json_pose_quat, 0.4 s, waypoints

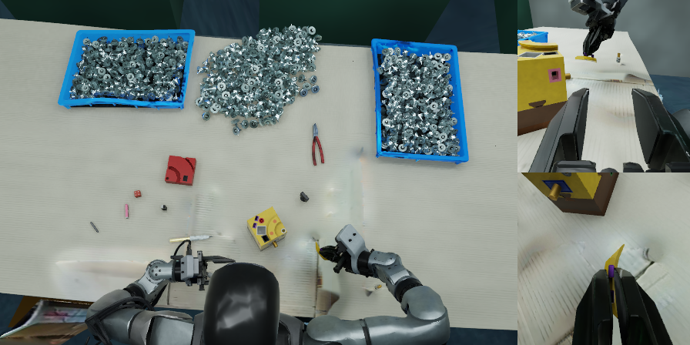R 207 -167 63, 24 75 -62, 74 -55 -38, 4. L 144 56 87, 10 -99 7, -100 -10 3, 33. Camera 42 -8 1158, 31 1 -95, 7 -100 1
{"right": {"position": [0.207, -0.167, 0.063], "rotation": [0.336, -0.837, -0.331, -0.275], "gripper": 0.004}, "left": {"position": [0.144, 0.056, 0.087], "rotation": [0.499, 0.511, -0.451, 0.535], "gripper": 0.033}}

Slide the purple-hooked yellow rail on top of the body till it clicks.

{"right": {"position": [0.178, -0.070, 0.098], "rotation": [0.469, -0.682, -0.446, -0.342], "gripper": 0.000}, "left": {"position": [0.142, 0.054, 0.089], "rotation": [0.505, 0.506, -0.451, 0.535], "gripper": 0.034}}
